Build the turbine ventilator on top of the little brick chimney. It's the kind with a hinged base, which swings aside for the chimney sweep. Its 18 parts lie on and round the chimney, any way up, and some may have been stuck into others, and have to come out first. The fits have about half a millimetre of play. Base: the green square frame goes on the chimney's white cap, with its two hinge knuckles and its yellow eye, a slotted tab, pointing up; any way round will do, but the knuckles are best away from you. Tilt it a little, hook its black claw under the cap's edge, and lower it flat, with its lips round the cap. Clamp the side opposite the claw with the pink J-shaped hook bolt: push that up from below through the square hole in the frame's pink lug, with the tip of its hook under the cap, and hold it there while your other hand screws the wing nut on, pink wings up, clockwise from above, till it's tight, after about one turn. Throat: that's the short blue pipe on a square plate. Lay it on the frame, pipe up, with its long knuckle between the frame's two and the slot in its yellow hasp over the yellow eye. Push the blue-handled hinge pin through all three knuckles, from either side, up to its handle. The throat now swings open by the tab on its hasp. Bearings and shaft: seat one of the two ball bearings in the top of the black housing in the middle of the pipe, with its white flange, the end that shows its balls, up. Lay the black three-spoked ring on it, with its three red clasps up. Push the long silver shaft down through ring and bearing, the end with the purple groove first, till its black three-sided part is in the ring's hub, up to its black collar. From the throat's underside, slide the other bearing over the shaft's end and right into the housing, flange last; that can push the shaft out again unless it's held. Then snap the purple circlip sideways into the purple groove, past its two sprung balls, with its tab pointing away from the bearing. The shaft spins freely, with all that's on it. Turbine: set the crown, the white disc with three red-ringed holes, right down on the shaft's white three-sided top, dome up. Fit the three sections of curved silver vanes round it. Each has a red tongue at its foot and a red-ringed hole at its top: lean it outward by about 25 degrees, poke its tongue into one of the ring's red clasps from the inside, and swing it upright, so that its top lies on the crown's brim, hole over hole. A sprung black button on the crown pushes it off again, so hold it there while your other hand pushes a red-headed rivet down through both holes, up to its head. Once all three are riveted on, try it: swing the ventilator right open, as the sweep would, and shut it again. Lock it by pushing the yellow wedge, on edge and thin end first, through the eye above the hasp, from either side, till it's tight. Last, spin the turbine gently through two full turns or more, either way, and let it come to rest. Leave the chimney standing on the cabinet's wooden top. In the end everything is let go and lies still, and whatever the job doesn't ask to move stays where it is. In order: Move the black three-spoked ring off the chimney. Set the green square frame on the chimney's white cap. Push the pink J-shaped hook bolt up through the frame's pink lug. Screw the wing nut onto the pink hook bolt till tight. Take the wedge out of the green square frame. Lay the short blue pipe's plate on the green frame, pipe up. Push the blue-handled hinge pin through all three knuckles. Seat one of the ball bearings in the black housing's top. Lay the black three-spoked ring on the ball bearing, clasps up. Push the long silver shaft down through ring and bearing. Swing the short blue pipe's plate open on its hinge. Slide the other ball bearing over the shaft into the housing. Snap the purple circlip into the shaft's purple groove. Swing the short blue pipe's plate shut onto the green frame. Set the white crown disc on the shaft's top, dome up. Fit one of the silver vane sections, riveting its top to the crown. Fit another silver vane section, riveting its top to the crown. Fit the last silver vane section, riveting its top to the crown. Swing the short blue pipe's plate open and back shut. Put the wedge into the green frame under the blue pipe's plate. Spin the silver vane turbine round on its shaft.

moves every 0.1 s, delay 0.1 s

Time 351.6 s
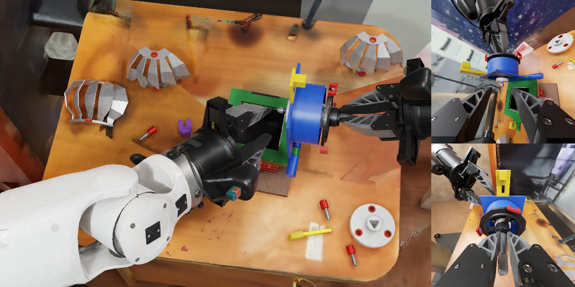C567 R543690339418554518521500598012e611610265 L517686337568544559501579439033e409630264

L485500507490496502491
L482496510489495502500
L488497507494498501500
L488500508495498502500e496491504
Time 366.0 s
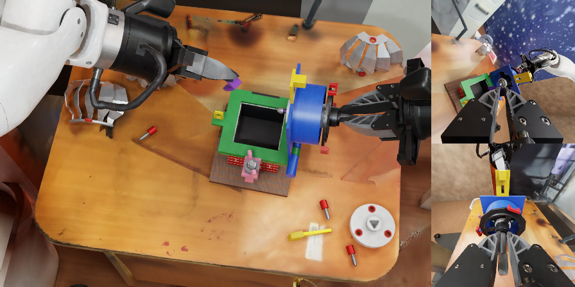C567 R543690339418554518521500598012e611610265 L507678349589545495538421452006e425625281

L513492498489492491494
L510495498492495494494e499499500
L511496498492495493494e498497501
L510495500490492492494
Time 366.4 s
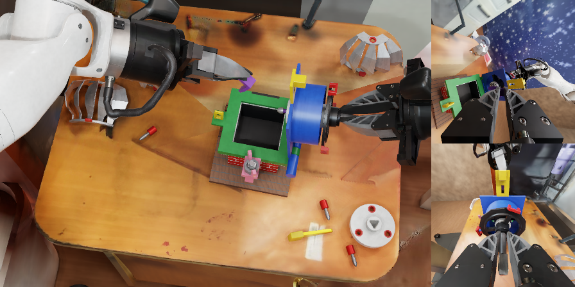C567 R543690339418554518521500598012e611610265 L512675349594534500532411468006e425628279

L512500497487491491494
L513499497487492490494
L509499499493496494494e500501500
L507501499493495495494e499498501
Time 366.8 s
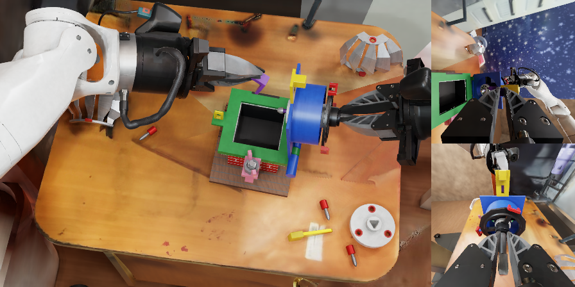C567 R543690339418554518521500598012e611610265 L516675348597524505524404486006e426631277

L506501501491493494494
L506504497493495495494
L506503499494495494494
L506502501493495493494
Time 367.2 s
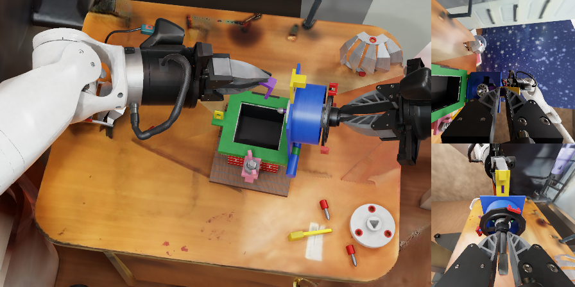C567 R543690339418554518521500598012e611610265 L518676348598517511517402498006e425632276

L506505500492495494494e502501500
L504502501494496496494e499497502
L502503500496497498494
L502502501496497497494
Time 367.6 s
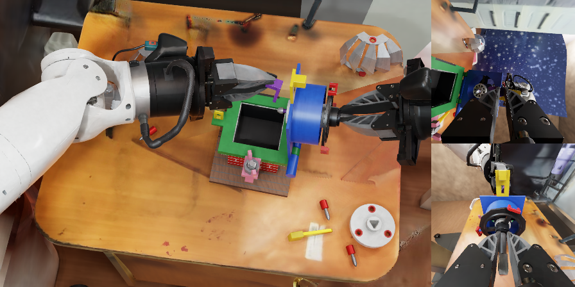C567 R543690339418554518521500598012e611610265 L520678348598511516510401509006e426634275

L503504499495497496494
L503503500496497496494
L502503501496497497494
L502501502496497497494e500498502
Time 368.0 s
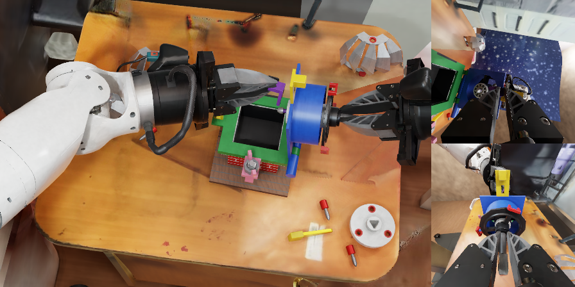C567 R543690339418554518521500598012e611610265 L521679347598508519505401515006e427636274

L502502501497497497494e500497503
L501503500497498498494
L500503501497497498494
L501503501497497497494
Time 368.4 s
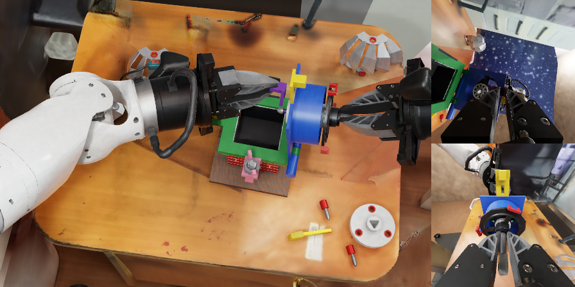C567 R543690339418554518521500598012e611610265 L522680347597505523500402521006e427636274

L501502500497498497494
L501501501497498497494
L501502501497497497494
L502503501496497497494
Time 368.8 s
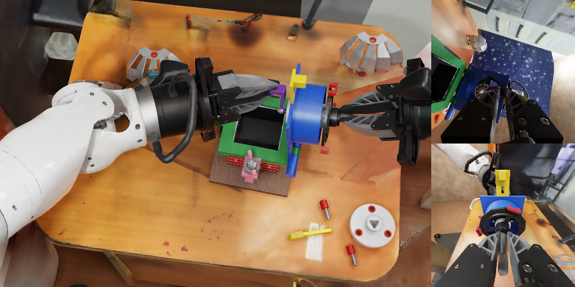C567 R543690339418554518521500598012e611610265 L522682347596502527495403525006e428637273

L502501501498499498494e502498503
Le501496504
L500498502
L500498501
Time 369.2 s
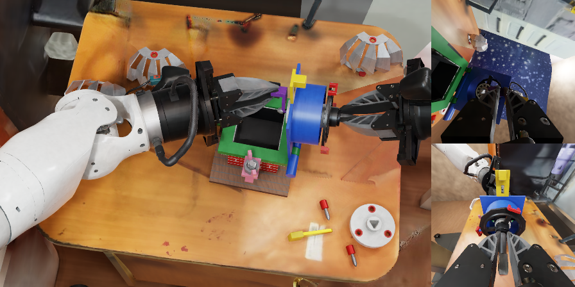C567 R543690339418554518521500598012e611610265 L522683347596502528494404527006e429637273

L500498501
L500499502
L500499502
L501498501
L501498500
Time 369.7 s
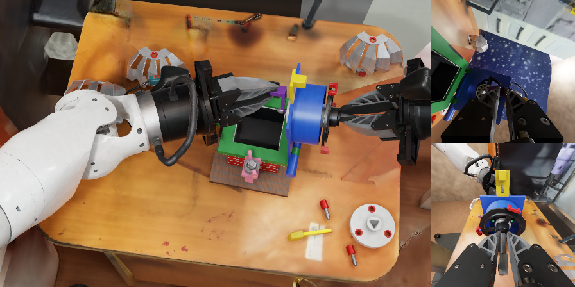C567 R543690339418554518521500598012e611610265 L522683347596502528494404527006e429637273

L501498501
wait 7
L500501499
L500503499499500501494
L500505499
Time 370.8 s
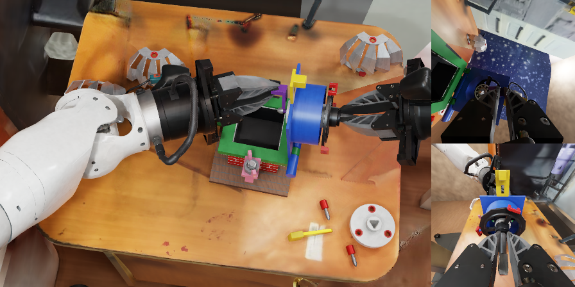C567 R543690339418554518521500598012e611610265 L522683348596502528494404528006e429637273

L499504499
L500504499
L502504498
L503504497
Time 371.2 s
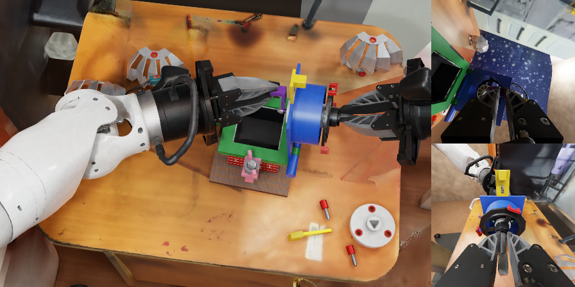C567 R543690339418554518521500598012e611610265 L522684348596502528494404528006e429637274

L501504497
L500505498e500497504
L500506497e501497504
L500504499
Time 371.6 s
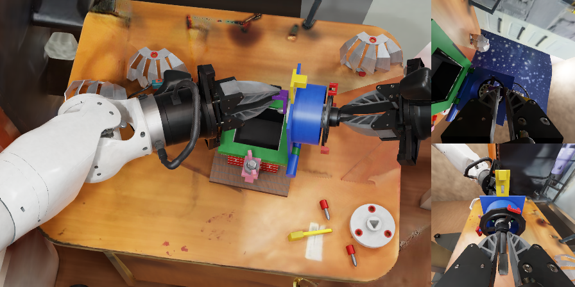C567 R543690339418554518521500598012e611610265 L523685347596502528494404528006e430637274

L500502500
L500503499
L500503499
L500503499
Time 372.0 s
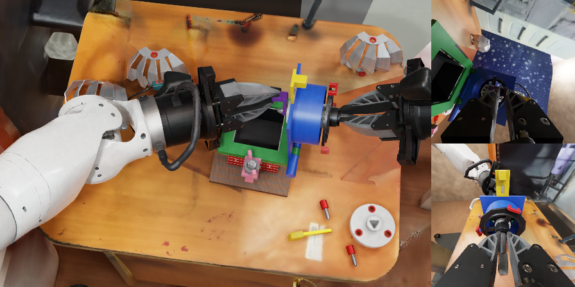C567 R543690339418554518521500598012e611610265 L523686347596502528494404528006e430637274

L500502499
L500502498
L500502498
L500502499
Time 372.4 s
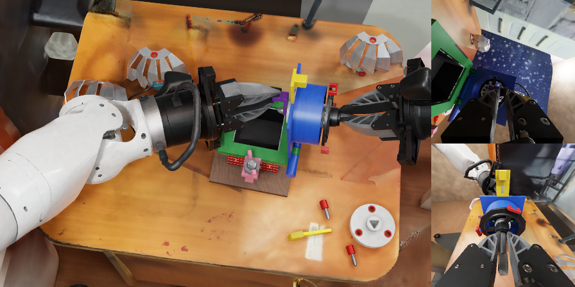C567 R543690339418554518521500598012e611610265 L523686347596502528494404528006e430637274

L500503499
L500502499
L500502499
L500502499
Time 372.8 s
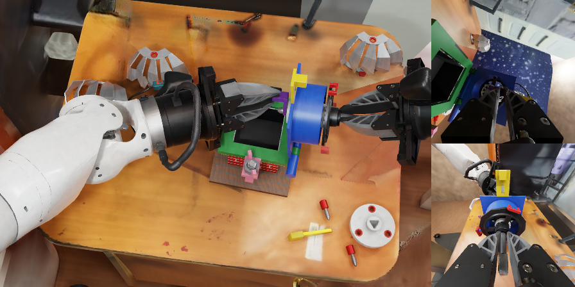C567 R543690339418554518521500598012e611610265 L523686347596502528494404528006e430637274

L500502499
L500502499
L500502499
L500502499
L500503498
L500503498
L500502499
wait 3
L500503499
L500504499
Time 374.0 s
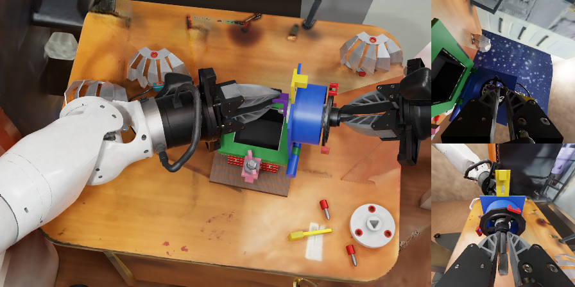C567 R543691339418554518521500598012e611610265 L523686346596502528494404528006e431637274

L500504499
L500502500
L500502500
hold
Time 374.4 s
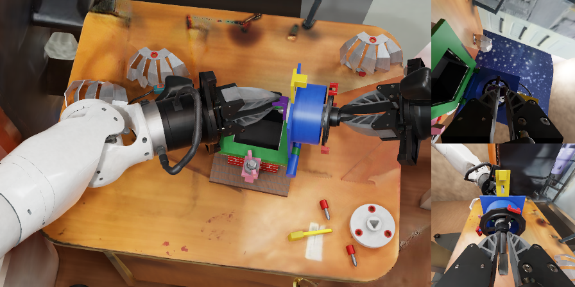C567 R543690340418554518521500598012e611610265 L523688346596502528494404528006e431637274

hold
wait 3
R499500500500500500518 L500501499500500501514
R499500500500500500518 L500501499500500501505
R500501500500500500513
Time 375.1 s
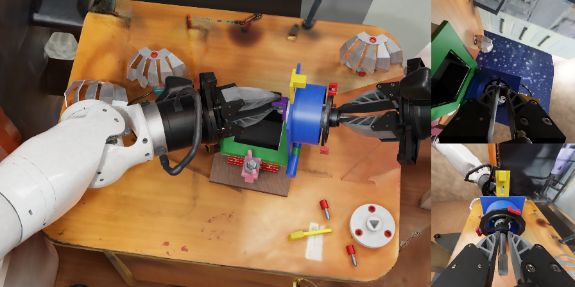C567 R543690339417553518521500598028e611610265 L523689346596504528496404528014e432638274

R502502500 L500497501
R503502500 L500497501
R503503501 L500497501
R503503500 L500498501
R508499499 L494498500
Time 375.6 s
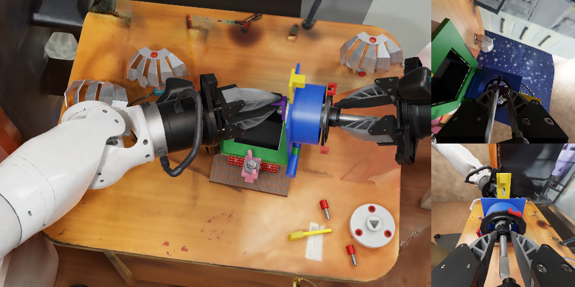C567 R542690339417553518520500598029e611609265 L523689346596503528495404528012e431637274

R514496498 L488498498
R514493499 L486497496
R510492499 L488495493
R509492499500501501500 L489494492
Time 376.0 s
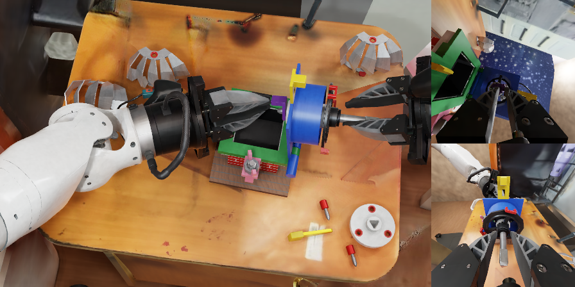C567 R546687339417553518520500598029e613608264 L518688344596504528496404528011e427637272

R509492499 L489495493
R510493499 L489495494
R507495500 L493495496e492493501
R504494501500501501494 L494494495e490492501
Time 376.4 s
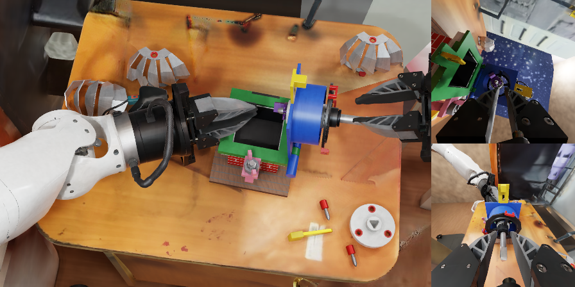C567 R548683338416552518521499598029e614606262 L513688341596504528496404528011e421635270

R502492500500501502494 L493492494
R502491500500500502500 L490492493
R502490500500500502500 L491491492
R502490501500501502500 L491492491
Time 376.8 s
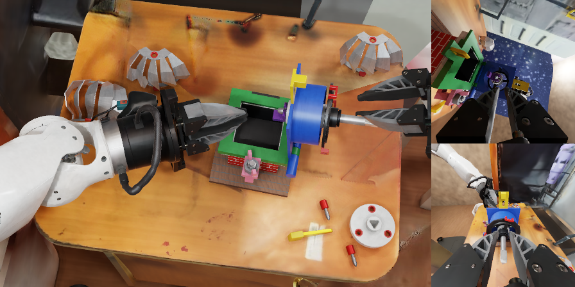C567 R548679338414548518520500598023e615606261 L510686338596504528496404528011e416633269

R502490501500501503500 L491493491
R502494501 L494495494
R501495501501501501500 L494495493
R498493501501501503500 L493493492
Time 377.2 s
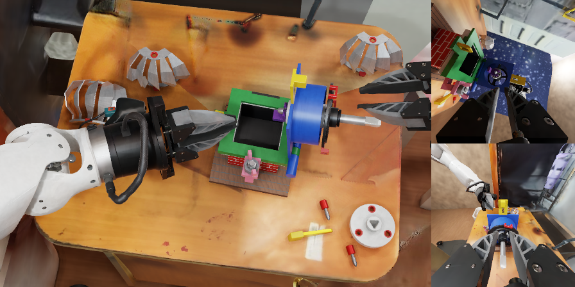C567 R547675338412545518521500598023e616605260 L507685335596504528496404528011e412631267

R497492502500501504500 L491493491
R497494501500500503500 L492492490
R497494501500500503500 L491493490
R497493501500501504500 L492493490
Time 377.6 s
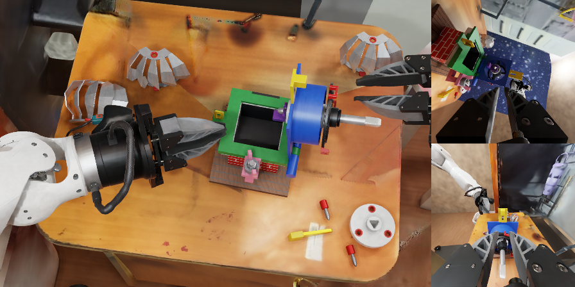C567 R545670339409538519520500598023e616605260 L502682331596504528496404528011e407629264

R497495501500501503500 L493493491
R496498500500501503500 L492493491e491490497
R496499501501501504500 L492493490e490490497
R495501500500501504500 L491491492
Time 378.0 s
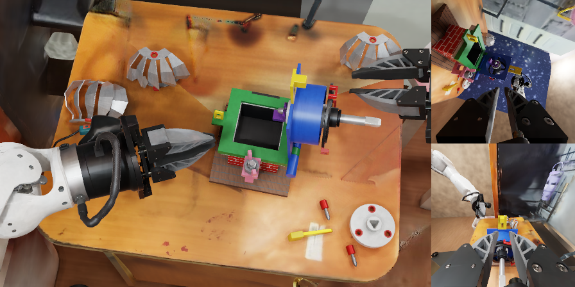C567 R542667340407532520521499598023e615606260 L498681327596504528496404528011e403626261

R497502501500501504500 L492490492
R497501502500501504500 L492491492
R497502502500501503500 L492492491
R497502501500500503500 L493494491
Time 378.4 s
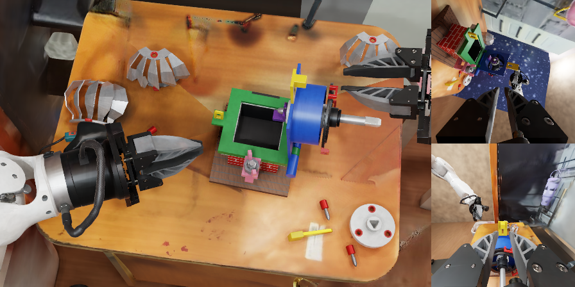C567 R540666340406526521521499598023e615607261 L495679324596504528496404528011e400623259

R499503501 L496495495
R500505501499501501500 L496495496
R500505501500501502500 L495494495
R500506500500501502500 L495495494
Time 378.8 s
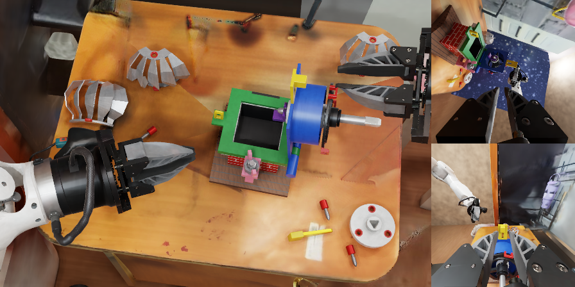C567 R538665340404521520521499598023e613609262 L492677321596504528496404528011e397621256

R500506501499501502500 L496495494
R500506501 L496495495
R501506501500501501500 L496495496
R501506501 L497495497
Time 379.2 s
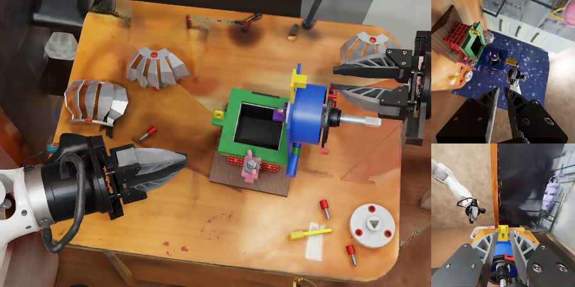C567 R537666341404517521521499598023e612611263 L491676318596504528496404528011e396619254

R501506500499501501500 L497496497
R501505500 L497496497
R501506500499500500500 L497496497
R501505501 L498496497
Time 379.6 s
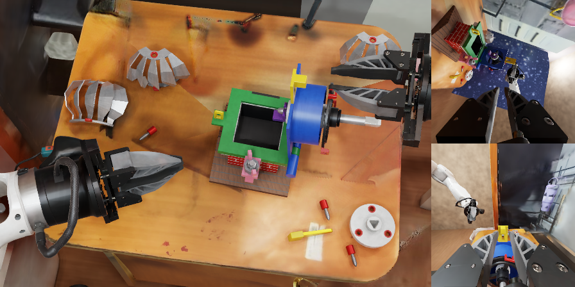C567 R536667341403515521521500598023e612612263 L489676317596504528496404528011e394618253

R501505501500501501500 L498497497
R501505501 L498497498
R501506500 L498496498
R502504500499501500500 L498496498
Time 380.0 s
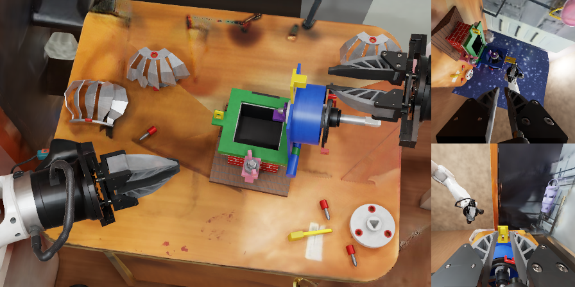C567 R535667341403513521521499598023e611613264 L488675316596504528496404528011e394618252

R502505500499501501500 L498496498
R501505501 L498496497
R501505501500500500500 L498496497
R501505501 L498496497
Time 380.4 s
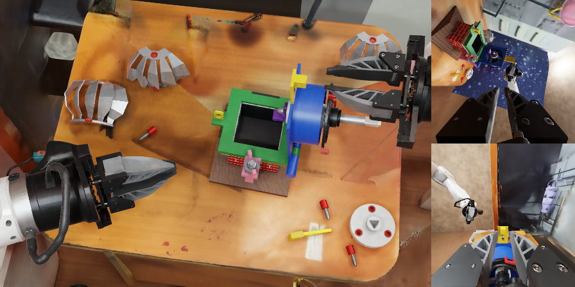C567 R535667341403512521521499598023e610613264 L487675315596504528496404528011e393617252

R502505500 L499497498
R502504500 L500498499
R503504500 L500497500
R503504500 L500497501
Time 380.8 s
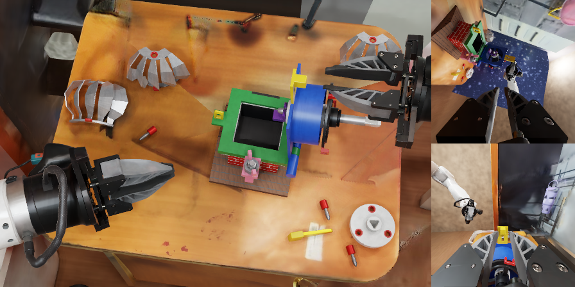C567 R535668341403511521521499598023e610614265 L487674314596504528495404528011e393617251

R502504500 L500497501
R503504500 L500497501
R503504500 L500497501
R503504500 L500497501
R503504500 L500497501
R502504500 L500498501
R502503500 L500498501
R502503500
R502503500
R501502500
hold
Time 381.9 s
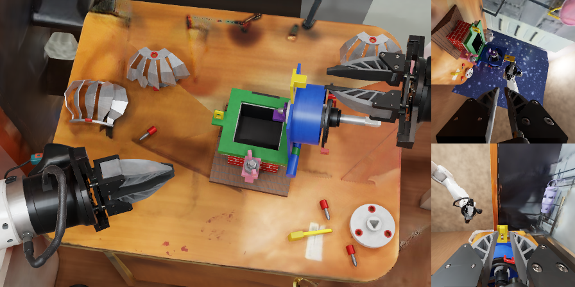C567 R535668341403512521521500598023e610614265 L487674315596503528495404528011e393616251

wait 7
R492501501
R486502503
R483501502
R487501502
R490500502
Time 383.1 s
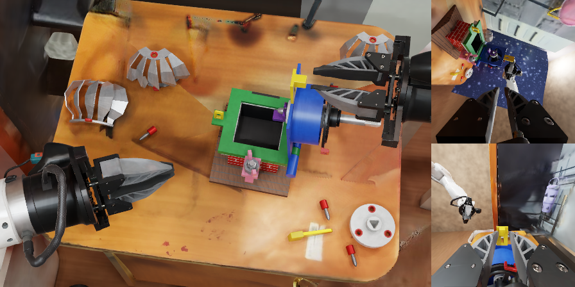C567 R531669342403512522522500598023e609615266 L487674315596503528495404528011e393616251

R493500501
R494500501
R493500501499500500500
R493500501
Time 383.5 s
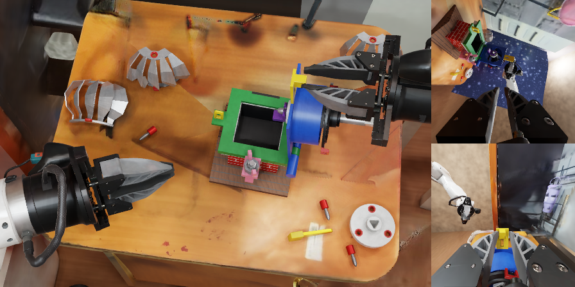C567 R528670343403512522522500598023e608615267 L487674315596503528495404528011e393616251

R493499501
R495499501
R496499500
R497500501
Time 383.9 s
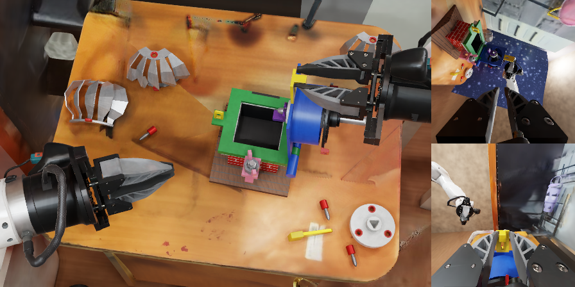C567 R526670343403513522522501598023e607616268 L487674315596503528495404528011e393616251

R497499500
hold
R500499500500500500477
R500500501500500500477
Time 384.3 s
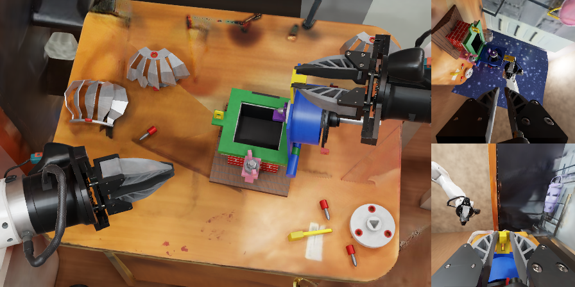C567 R525670343403513522522501598012e607616268 L487674315596503528495404528011e393616251

R500500501500500500489
R500499500500500500489
R500499500500500500489
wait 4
R493501502499500494490
R486502504498500488490
R483503504498500486490
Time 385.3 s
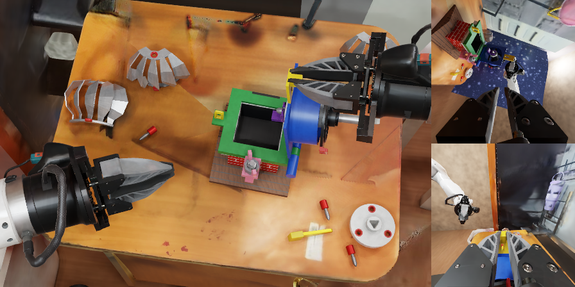C567 R522671344405521521522501598012e607614269 L487674315596503528495404528011e393616251

R483504504498500487490
R484505504497500487490
R484506504497499487490
R484507503498499487490
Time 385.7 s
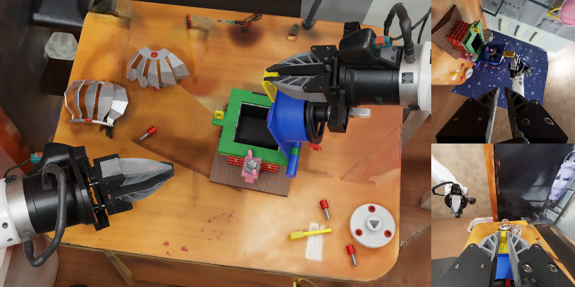C567 R516673346411541520522501598012e606609272 L487674315596503528495404528011e393616251

R484507503498500486490
R484508503497500486490
R485509503497500487490
R485510503498500487490
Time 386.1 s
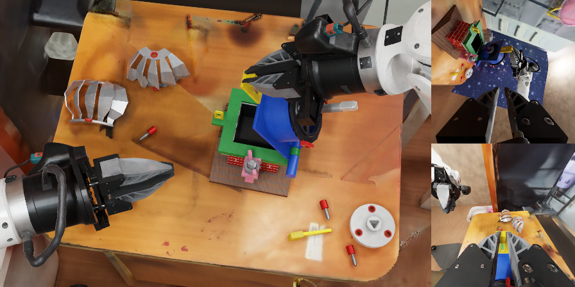C567 R510676347420557518522501597012e603607277 L487674315596503528495404528011e393616251

R485511503497499487490
R486511503497499487490
R487512503497500487490
R488513503498500487490
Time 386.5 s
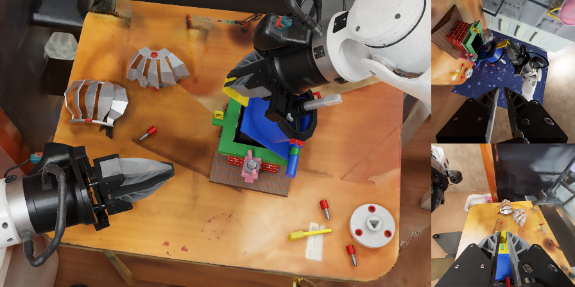C567 R504682348434574515522501597012e594605285 L487674315596503528495404528011e393616251

R488513503497499487490
R489514503497500486490
R490514503497500486490
R490515502497500487490
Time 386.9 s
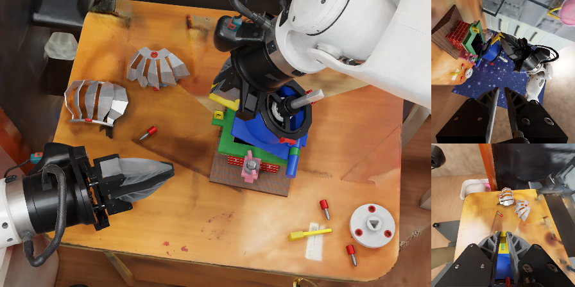C567 R500688349451587511522500598012e583603291 L487674315596503528495404528011e393616251

R491515503497500487490
R492516502497499487490
R493516502497500487490
R494516503498500487490
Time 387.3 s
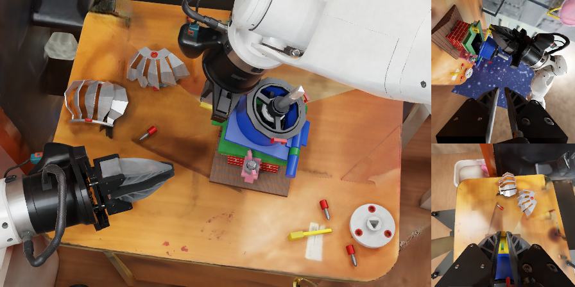C567 R497694350467594507522501598012e570603296 L487674315596503528495404528011e393616251

R494517502497500487490
R496515502498500488490
R497513502498500490490
R498511502498500492490
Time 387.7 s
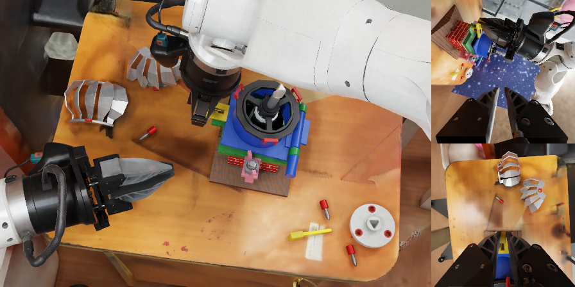C567 R495701350486599502521501598012e553604297 L487674315596503528495404528011e393616251

R499509502499501493490
R499508501499501495490
R499505500
R499504500500500497490
